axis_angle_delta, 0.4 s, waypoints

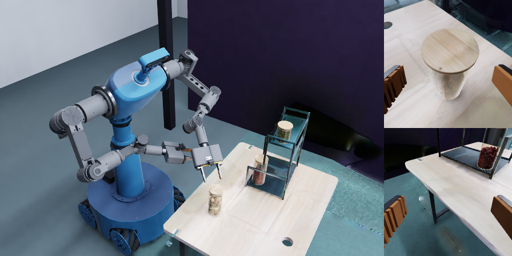R 440 94 142, 54 77 -33, 82 -57 1, 68. L 652 -8 175, 68 -46 -57, -55 -83 1, 68. Base. Camera 1312 -964 1249, -52 64 -56, 77 63 0

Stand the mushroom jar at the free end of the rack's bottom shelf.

right position: 0.0 0.0 0.0; rotation: 0.90 -0.44 0.09 0.1
left position: 4.2 -2.8 -5.7; rotation: -0.65 0.22 -0.72 0.1
base: 0.0 0.0 0.0
